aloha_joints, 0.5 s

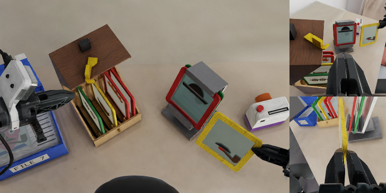R joints -5 -76 1 18 68 17 76, 259 -231 132, 37 88 -31, 78 -47 -40, 5. L joints -38 103 3 -9 -92 46 -46, 274 148 299, 51 -78 -37, -83 -56 4, 0. Camera -3 -3 859, 45 3 -89, 7 -100 1
[-0.659, 1.792, 0.056, -0.162, -1.604, 0.802, -0.800, 0.00, -0.091, -1.323, 0.024, 0.319, 1.192, 0.289, 1.325, 0.06]

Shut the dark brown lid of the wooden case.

[-1.023, 1.633, -0.233, -0.137, -1.586, 0.929, -0.446, 0.00, -0.234, -1.308, 0.081, 0.398, 1.186, 0.418, 1.161, 0.00]
